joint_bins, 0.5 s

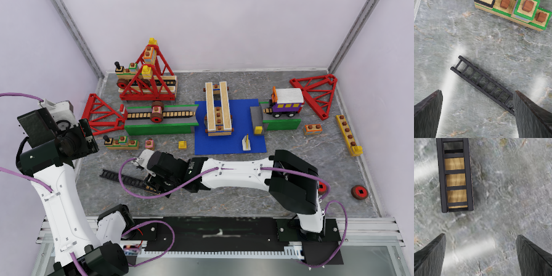R joints 74 115 83 -14 4 5, 149 185 82, 26 64 -72, 93 -38 0, 55. L joints 30 53 62 -56 8 8, 213 406 228, 66 22 -72, 32 -95 0, 54. Camera -110 4 850, 49 3 -87, 1 -100 -3

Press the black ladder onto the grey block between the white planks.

129 139 138 131 122 124 165 128 128 128 128 128 129 163
